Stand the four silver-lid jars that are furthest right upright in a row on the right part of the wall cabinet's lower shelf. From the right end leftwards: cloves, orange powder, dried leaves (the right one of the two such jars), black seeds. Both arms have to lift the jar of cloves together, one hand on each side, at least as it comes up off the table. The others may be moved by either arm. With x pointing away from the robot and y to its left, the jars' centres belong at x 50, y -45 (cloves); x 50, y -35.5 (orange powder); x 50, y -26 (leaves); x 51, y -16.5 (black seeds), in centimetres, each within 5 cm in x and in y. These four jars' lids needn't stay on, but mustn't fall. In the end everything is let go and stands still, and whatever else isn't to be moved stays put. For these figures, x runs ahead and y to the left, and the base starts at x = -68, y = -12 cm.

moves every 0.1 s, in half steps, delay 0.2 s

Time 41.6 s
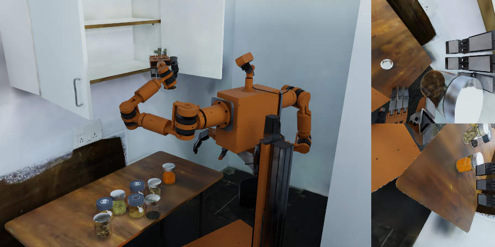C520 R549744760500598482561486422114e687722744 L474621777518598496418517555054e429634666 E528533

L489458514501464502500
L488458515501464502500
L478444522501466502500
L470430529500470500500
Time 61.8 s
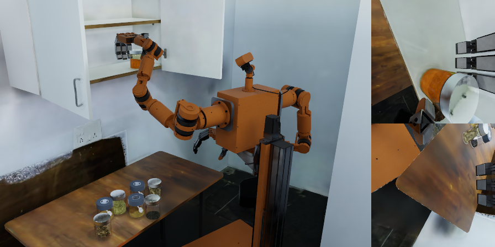C520 R549743760500598482561486422114e687722744 L425590795517599503404516522087e443618682 E528533

L502502495
L473482482
L446462469
L465474480
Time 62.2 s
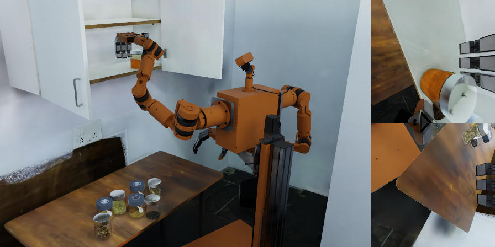C520 R549743760500598482561486422114e687722744 L424589793517599503404516522088e442617681 E528533

L493492495
hold
hold
hold
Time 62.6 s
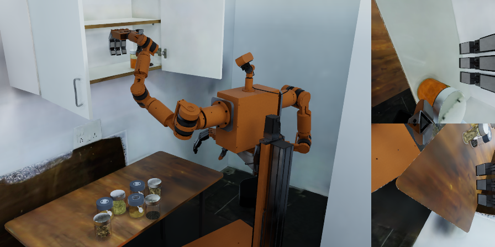C520 R549743760500598482561486422114e687722744 L417584789517599504403515521089e441615679 E528533

hold
L495500498502500499500e496504497
L481500494506502499500e485512488
L462502488511502499500e470524472
L446504478517502498500e460536460
L434508466521504498500e450550445
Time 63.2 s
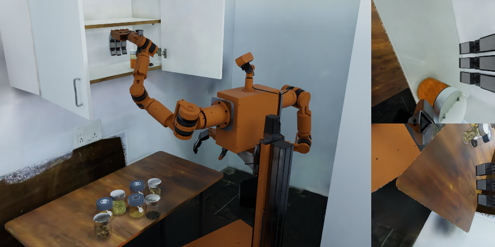C520 R549743760500598482561486422114e687722744 L416585790517598507404515524089e439617677 E528533

L425510453522504500500e446560429
L421514437525504501500e447566413
L426518421526506502500e449572396
L438522404525508505500e457574380
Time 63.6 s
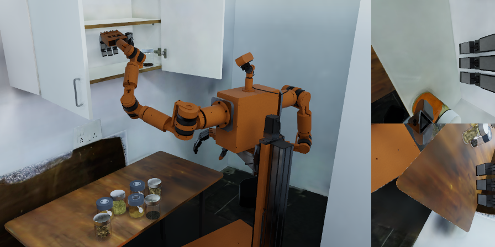C520 R549743760500598482561486422114e687722744 L403586782519596522405512529089e429628664 E528533

L456528392522510509500e469572368
L478530381520512512500e483564356
L504534377514514513500e500552350
L533540375509516518500e515540344
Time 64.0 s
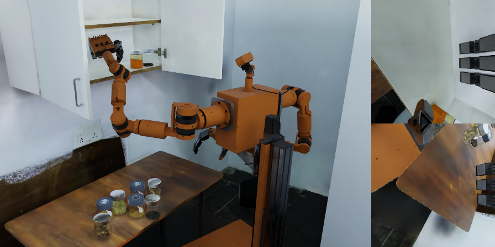C520 R549743761500598482561486422114e687722744 L392591758516590540408500539089e422644635 E528533

L557544379506520517500e530524343
L581552387497522517500e543508350
L596558393491522518500e553492361
L612564407487524518500e560480375
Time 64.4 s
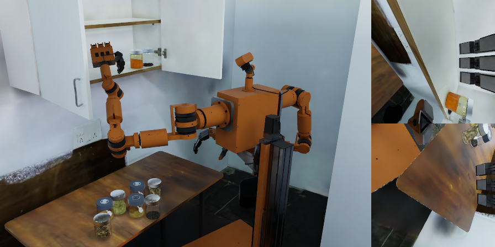C520 R549743761500598482561486422114e687722744 L402599735513590542415489551089e425650607 E528533

L626564416485528510500e565466389
L619564426482526509500e565460407
L615560435481526507500e560458425
L599550443481522507500e553460442
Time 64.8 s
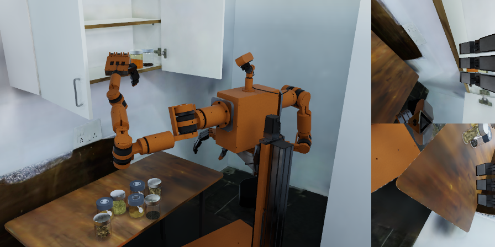C520 R549743760500598482561486422114e687722744 L427612716510595531428486567089e437646581 E528533

L583542456484518504500e545462457
L561538469487512502500e534472469
L535520480492506502500e521484483
L512506492e506494495
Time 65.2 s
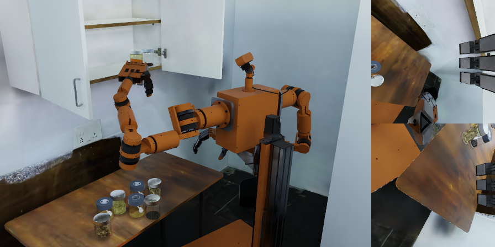C520 R549743760500598482562486422114e687722744 L449624704510598516440493580088e448639569 E528533

hold
hold
hold
hold
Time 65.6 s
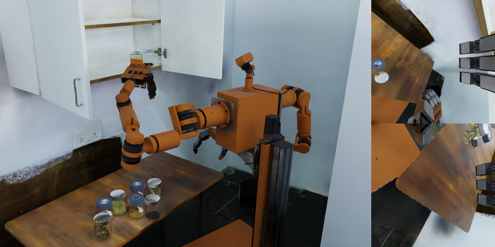C520 R549743760500598482562486422114e687722744 L451625703510598515441494580088e449638568 E528533

L493510504500502500500e496502504
L476538510497504499500e485506514
L455578518493508499500e474510524
L443620524490512498500e461514538
L441662525486516498500e455522548
L452696520484518499500e452532556
